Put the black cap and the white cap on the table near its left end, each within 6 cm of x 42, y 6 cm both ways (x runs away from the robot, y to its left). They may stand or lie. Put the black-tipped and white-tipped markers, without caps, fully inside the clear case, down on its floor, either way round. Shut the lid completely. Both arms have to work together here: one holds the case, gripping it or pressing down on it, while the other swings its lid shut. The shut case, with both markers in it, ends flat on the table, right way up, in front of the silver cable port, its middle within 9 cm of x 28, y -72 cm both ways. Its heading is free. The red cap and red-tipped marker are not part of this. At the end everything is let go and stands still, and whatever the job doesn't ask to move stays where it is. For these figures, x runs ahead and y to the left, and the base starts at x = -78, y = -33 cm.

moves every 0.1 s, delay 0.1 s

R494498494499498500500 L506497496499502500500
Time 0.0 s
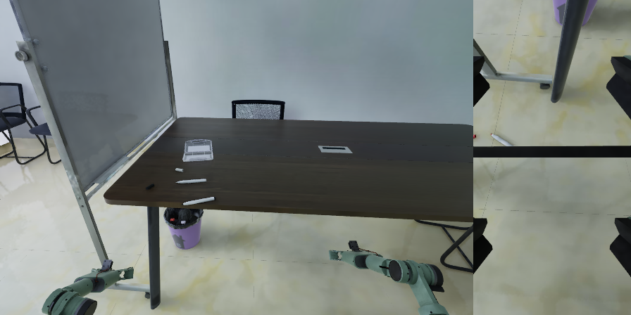C528 R609693412499568573600499502077e616647273 L388701395498567575600500502077e387648254 E500528

R484498486499495500500 L511497491498504501500
R472494475498490498500 L523492485497509502500
R462493466497487498500 L533488479495513503500e479496495
R454491458496484498500 L541482474494515503500e477495499
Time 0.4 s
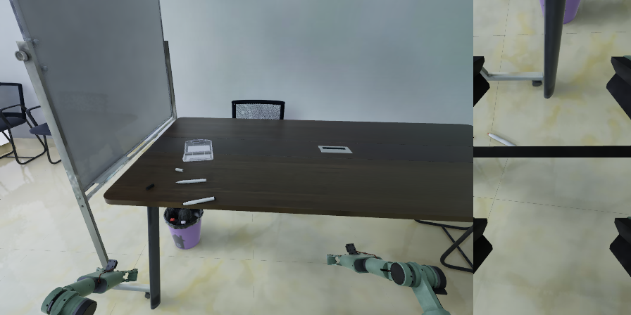C528 R600690404492570571599497514077e618647269 L398697390506569572599503490077e384648254 E500528

R450490452496482497500 L548478471494518504500
R448488451496482497500 L550474473494519504500
R448488452495482497500 L548474474493519504500
R446485454496481497500 L548472475493519504500
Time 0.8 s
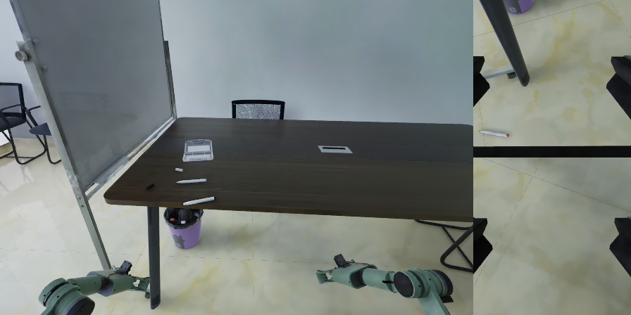C528 R579685383478576562591493540077e620648263 L420687378520577561592506462077e378646259 E500528

R446483455496481497500 L549469478494519504500
R444482456495481497500 L550466479494519504500
R444480459495481497500 L548464481494519504500
R443477461496481497500 L547463483494519504500
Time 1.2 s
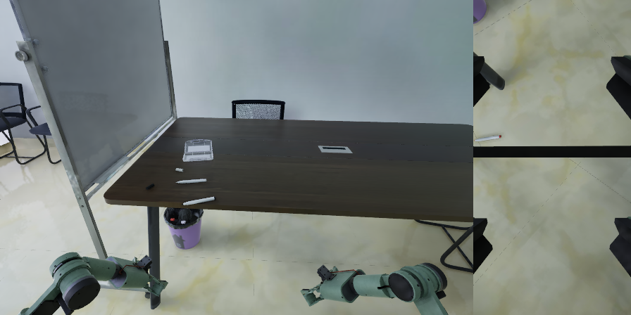C528 R559678365468582548576492564077e617648267 L442673369531584546577507436077e380643276 E500528

R442476462496481497500 L548461484494519504500
R442473464496481497500 L547459486494519503500
R441471466496480497500 L547457487494520503500
R441469468496480498500 L540461490495517504500
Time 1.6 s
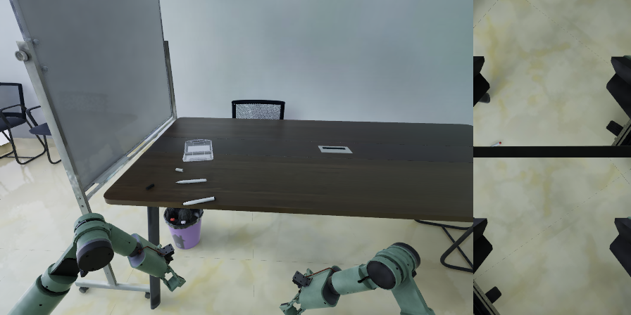C528 R535667350462586533555493583077e605645280 L462656362537589528555503417077e391635300 E500528

R440467470496481498500 L535465493496514503500
R440467472496481497500 L524475495497510502500
R440465473496481497500 L515482497499507501500
R446468475496483498500e459471538 L506492498499503500500
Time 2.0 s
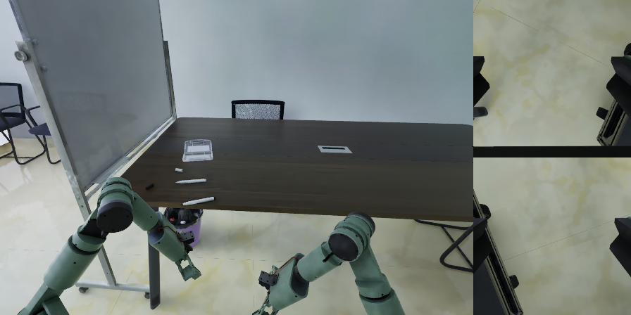C528 R511654338460590515531497595077e586638296 L473645360537591518541501409077e401627314 E500528

R452471478497484499500e467471534
R467480485498488499500
R477486489499493499500
R487493492500496500500 Le494497503
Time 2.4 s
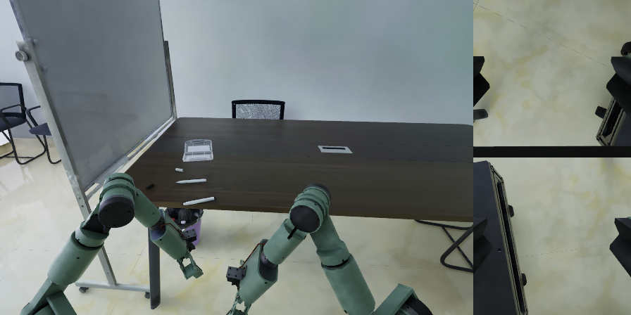C528 R497645332460592506515500599077e574629306 L474644360537591517540501409077e402625315 E500528

R494498495e502497505 Le494497503
R497499496e504499505
R498499497
R498500497
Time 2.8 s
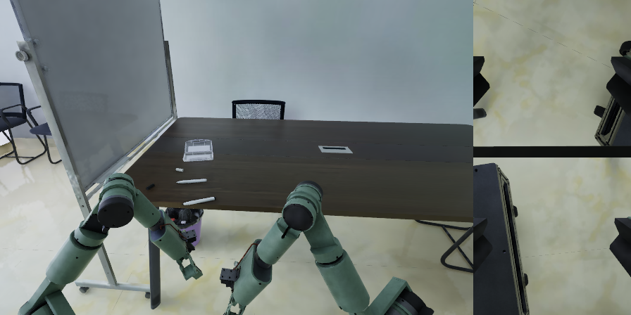C528 R495645331460591505513500599077e573627308 L474644359537591517540500408077e401625316 E500528

R498500496
R498500497
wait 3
R500493500e500492501 L500493500e500493501
R500486500e500485501 L500486500e500486500
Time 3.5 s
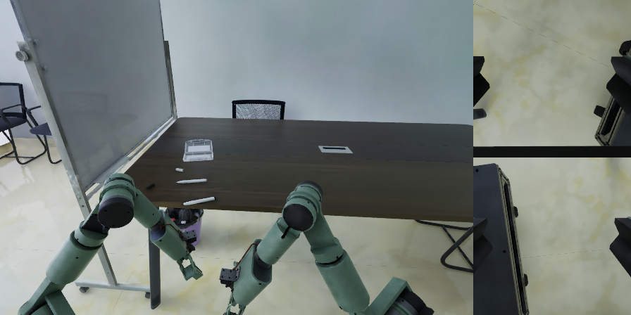C528 R495644330460592505513500599077e573626308 L474644359537591516540500408077e401623316 E500528

R500483500e501481498 L501484501e500481497
R500482500e501479498 L500482500e500479497
R500482500e500481499 L499482500e500481499
R500482500e500482500 L500482500e500481500
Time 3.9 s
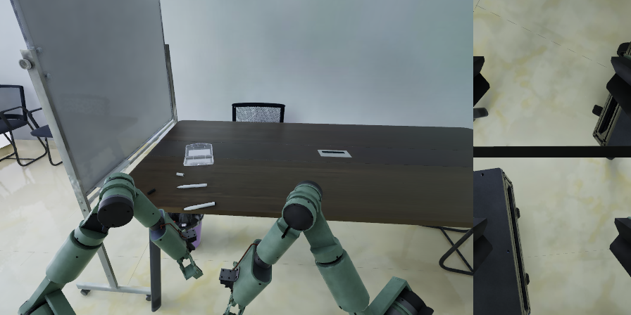C528 R496645332460592505513500599077e574628309 L475645361537591516540500408077e402625318 E500528

R500483500e502480498 L500483500e499480497
R500482500e502479498 L500482500e500479497
R500483499e500481499 L500482500e500481499
R500482500e500482499 L500482500e500481500
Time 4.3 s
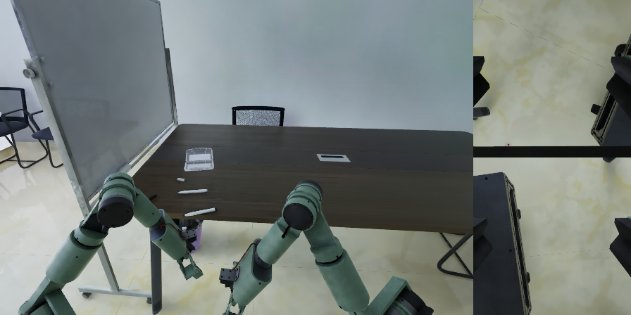C527 R490648332460591506515500599077e568631308 L469648361538591516538500408077e396628320 E500528

R500483500e501480498 L500484501e500481497
R500482500e502479498 L500482500e500479497
R500482500e500480499 L500482499e500480499
R500482500e500481500 L500482500e500481500
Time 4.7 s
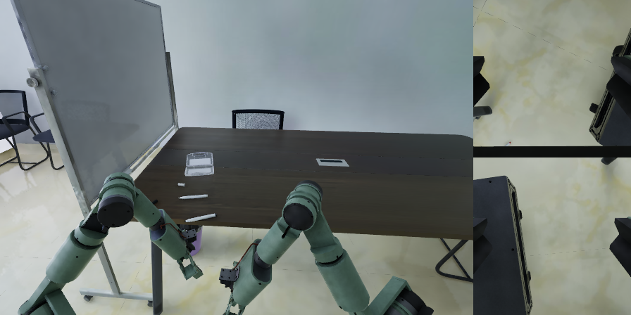C528 R493644330459591506514500599077e571627307 L472644360538591516539500408077e399625318 E500528

R500482500e500482500 L500482500e501482500
R500483500e501480497 L500483501e500481497
R500482500e502479498 L500482500e500479497
R500482500e501480499 L500482500e500480499
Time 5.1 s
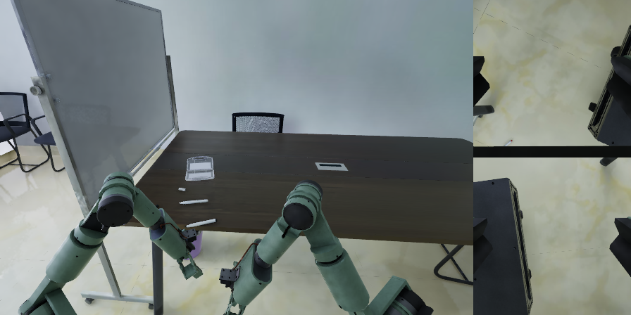C527 R493642333460591506516500599077e570625308 L473642363538591516537500407077e399623322 E500528

R500482500e500481500 L500482500e500481500
R500483500e502481497 L500483500e500480497
R500482500e502479497 L500482500e500479497
R500482500e501480499 L500482500e500480499
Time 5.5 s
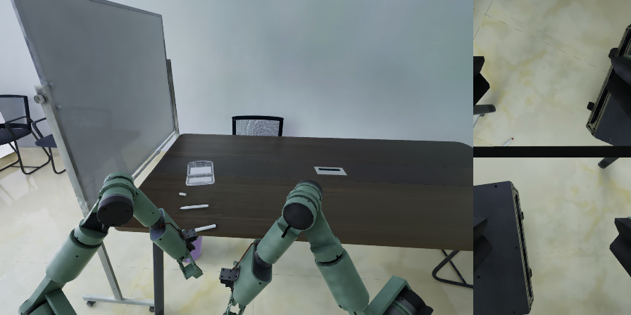C527 R494643331459591505514500599077e571626308 L473643360538591516539500408077e400624318 E500528

R500482500e500481500 L500482500e500481500
R499483500e501481498 L500483500e500481497
R500482500e502479497 L500482500e500479497
R500482500e501481499 L500482500e500481499
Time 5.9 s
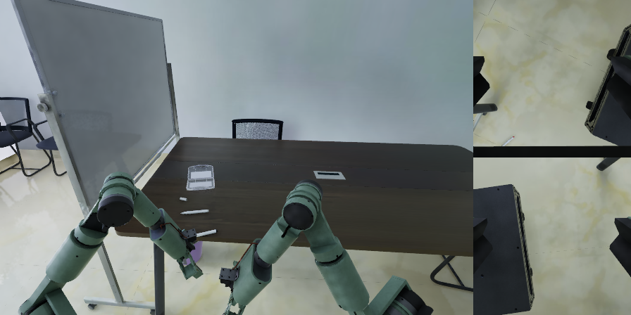C527 R493641332459591505514500599077e571624309 L473641362538591516539500408077e400622320 E500528

R500482500e500482500 L500482500e500482500
R500489500e502487498 L500489501e500487497
R500495500e502492498 L499495500e500492497
Re501497498 Le499497497
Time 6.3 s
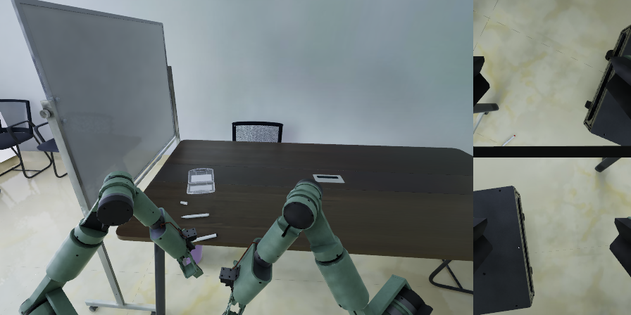C528 R492647332460591506514500599077e569630309 L471646361538591516539500408077e398628320 E500528

Re501497497 Le500497498
Re502497497 Le500497497
Re502497498 Le500497498
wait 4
B505499501
B510499503
B515498504
B518498505
B519497506
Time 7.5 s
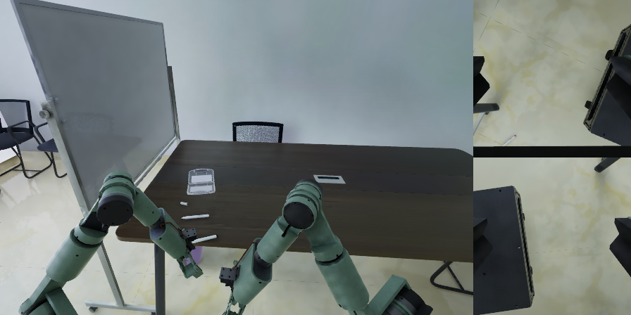C528 R493647337460591506514500599077e570630314 L472647366538591516539500408077e399628325 E500528

B519497506
B519497506
B519497506
B520497506
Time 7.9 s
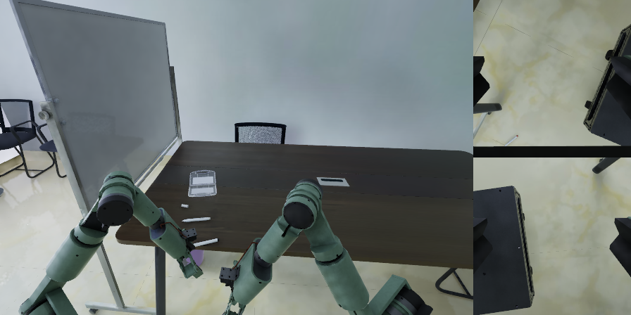C527 R494643332460591506514500599077e571626309 L473643361538591516539500408077e400624320 E500528

B520497506
B520497506
B520497506
B519497507
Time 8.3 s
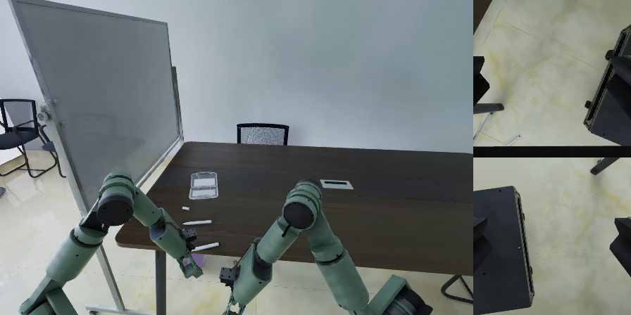C527 R493644333460591505513500599077e570627311 L472643362538591516540500408077e399625319 E500528

B519497507
B519497507
B520497507
B520497506
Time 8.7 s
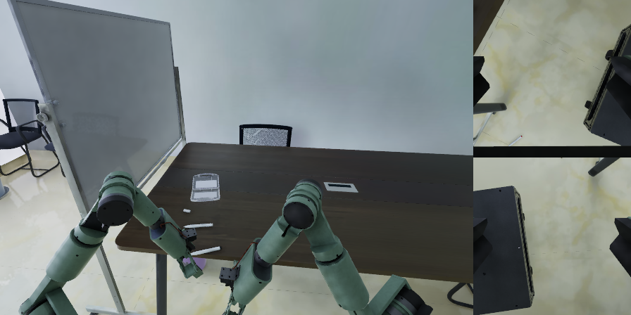C527 R494643333460591506515500599077e571626309 L473643362538591516539500408077e400624321 E500528

B520497506
B520497506
B519497506
B519497506
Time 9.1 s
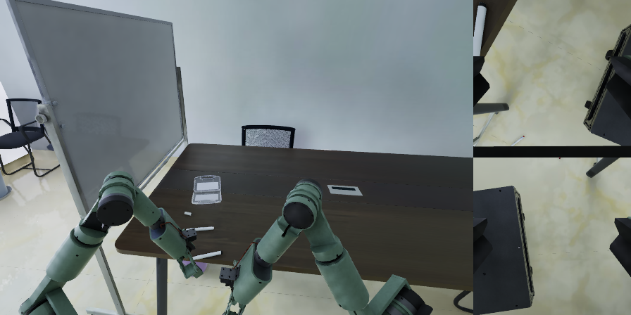C527 R491642332460591506515500599077e568625308 L470642361538591516538500408077e397623320 E500528

B519497507
B520497506
B520497506
B520497506
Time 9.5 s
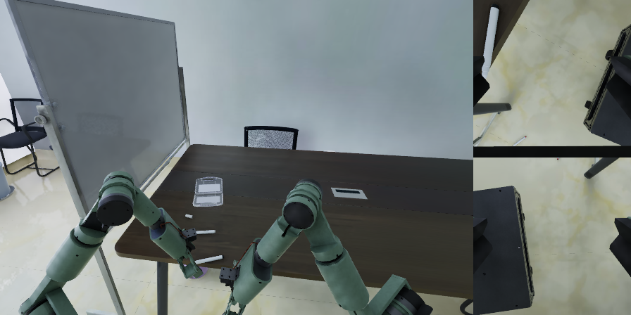C528 R494648332460591506515500599077e572631308 L474647361538591516538500407077e400629320 E500528

B520497506
B519497507
B519497506
B519497506
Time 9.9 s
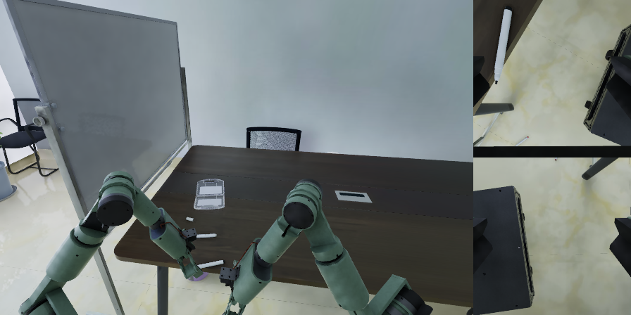C528 R493644334460591506514500599077e571627311 L472644363538591516539500408077e400625321 E500528

B519497507
B520497507
B520497506
B520497506
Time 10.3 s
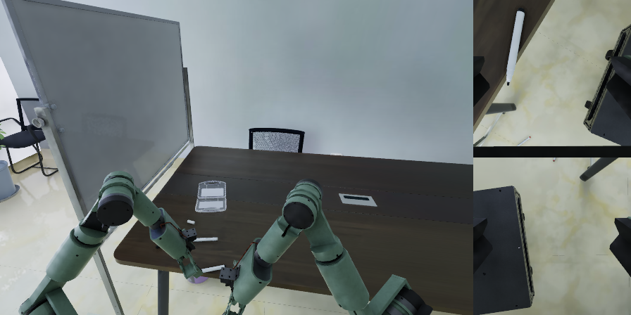C528 R492644331460591505513500599077e570627308 L471644360538591517540500408077e399625317 E500528

B520497506
B519497506
B519497507
B519497507
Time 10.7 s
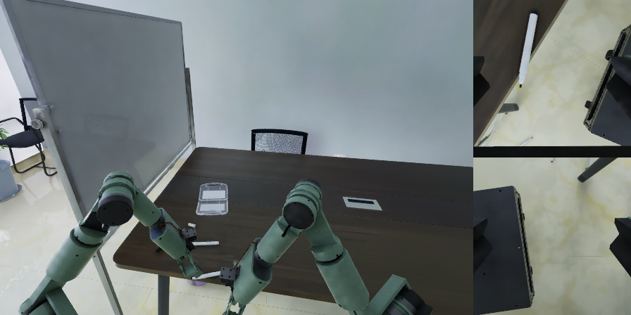C527 R496645329460591506514500599077e573628306 L475644359538591516539500408077e402625317 E500528

B519497506
B520497506
B520497506
B520497506
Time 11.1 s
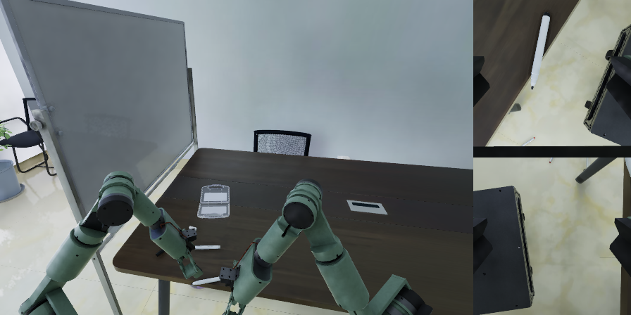C527 R492643334460591506514500599077e570626311 L472643363538591516539500408077e398624322 E500528

B520497507
B519497507
B519497506
B519497506
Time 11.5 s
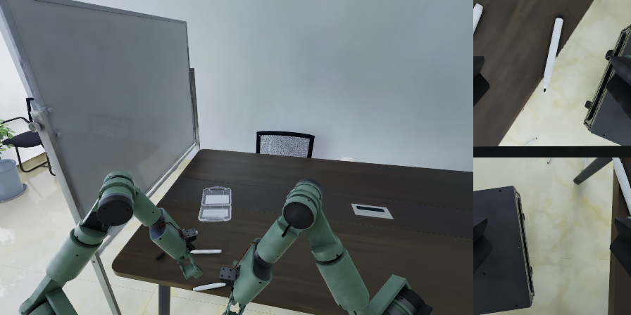C527 R491644332460591506514500599077e569627309 L471644361538591516539500408077e398625319 E500528

B519497506
B519497506
B520497507
B520498507
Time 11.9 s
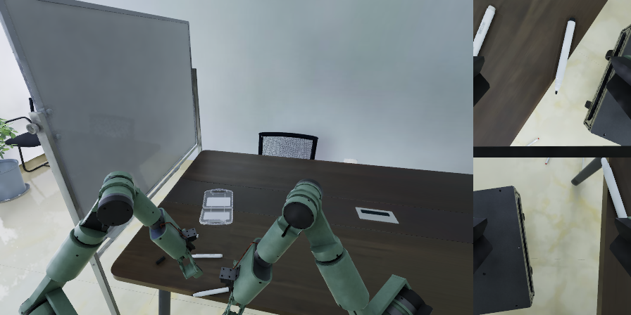C528 R492645334460591506514500599077e569628311 L471645363538591516539500408077e398626322 E500528

B520498507
B520498507
B519498506
B519498506
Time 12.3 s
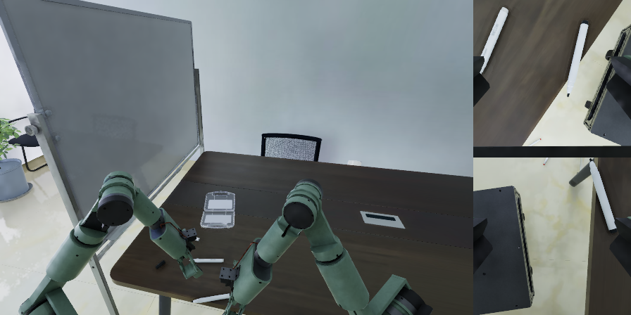C527 R495646334460591506514500599077e572629311 L474646363538591516539500408077e401627321 E500528

B519498506
B520498506
B520498506
B520499506
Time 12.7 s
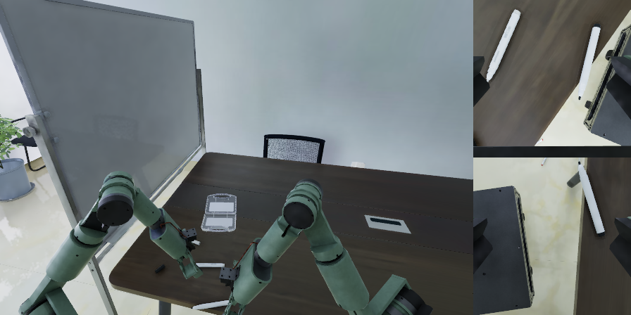C528 R493646331460591506514500599077e570629308 L472645360538591516539500408077e399626319 E500528

B520499506
B520499507
B520499507
B520499506
